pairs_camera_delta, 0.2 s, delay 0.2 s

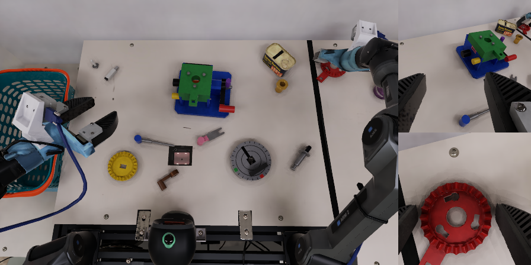R 444 -225 759, 15 -21 97, 96 26 -10, 91. L -222 -51 530, 57 -54 62, 82 46 -35, 66. Camera 685, -1 -29 -96

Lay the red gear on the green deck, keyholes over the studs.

R: position x=+0 y=+0 z=+0 grip=-40 | L: position x=+0 y=+0 z=+0 rotation rx=+0.1 ry=+0.0 rz=+0.1 grip=+1
